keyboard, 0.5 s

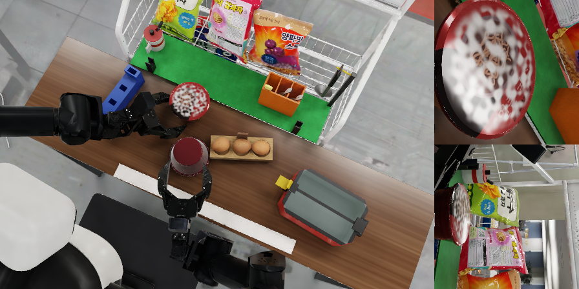R -80 1129 234, 7 0 100, 100 0 -7, 92. L -100 1221 400, 73 59 36, 44 0 -90, 92. Camera 1249, 0 97 24, 100 0 0

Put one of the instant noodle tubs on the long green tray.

R> x1 L> d12 f5 w6
